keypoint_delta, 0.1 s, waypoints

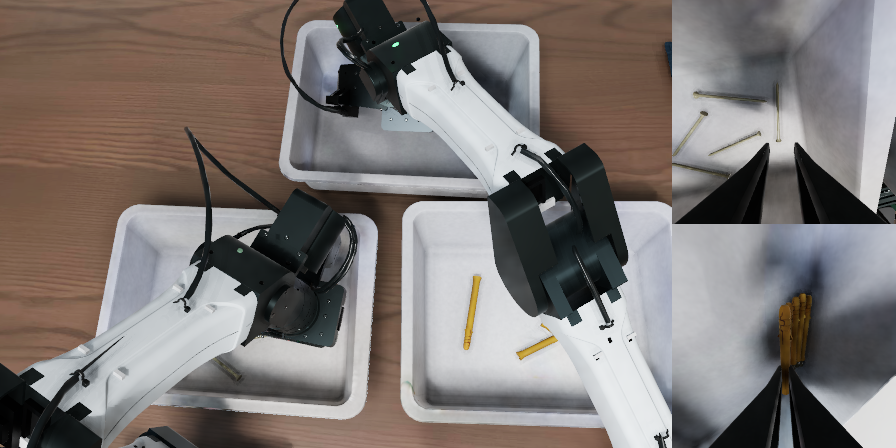R 34 827 523, 18 87 45, 9 -47 88, 7. L -104 809 216, 13 98 12, 97 -9 -24, 25. Camera 873, -9 92 38, 100 10 0

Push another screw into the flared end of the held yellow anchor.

R501526503507498499506503490 L500501500500499499500499500
